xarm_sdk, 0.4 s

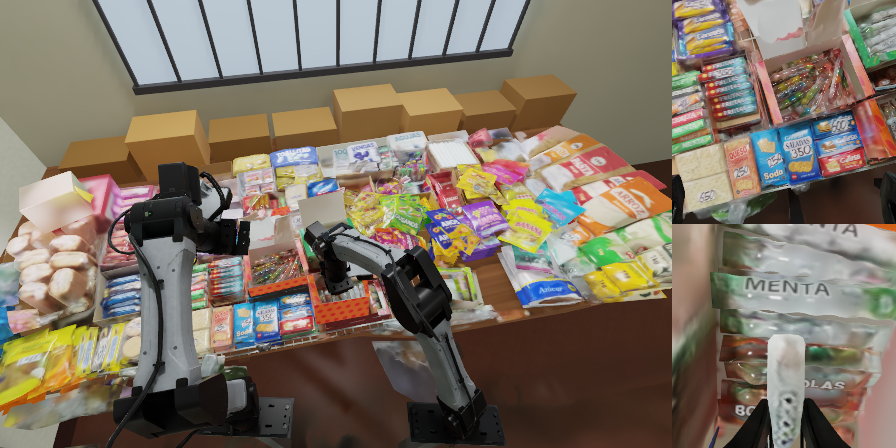R 324 43 124, 0 -1 -100, -92 -38 0, 18. L 277 282 416, 49 0 -87, 0 -100 0, 98. Camera -122 31 971, 63 2 -78, 3 -100 0
right.set_servo_cartesian([323.6, 42.9, 124.5, 180.0, -0.3, -67.6])
right.set_gripper_position(152)
left.set_servo_cartesian([276.6, 282.0, 416.2, 179.9, -29.6, -0.2])
left.set_gripper_position(850)

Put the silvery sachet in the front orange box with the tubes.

right.set_servo_cartesian([323.3, 44.5, 110.4, 180.0, -0.3, -67.1])
right.set_gripper_position(107)
left.set_servo_cartesian([276.7, 282.0, 416.3, 179.9, -29.6, -0.2])
